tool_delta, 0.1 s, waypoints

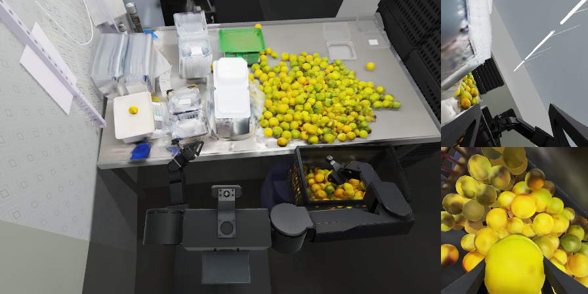R 588 1164 432, -11 98 15, 77 -1 64, 45. L -90 1023 553, 72 -42 55, -18 -88 -44, 71. Camera 1403, 1 89 46, 100 -1 0

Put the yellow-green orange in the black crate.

R489499559501500500495 L501500500501500501501
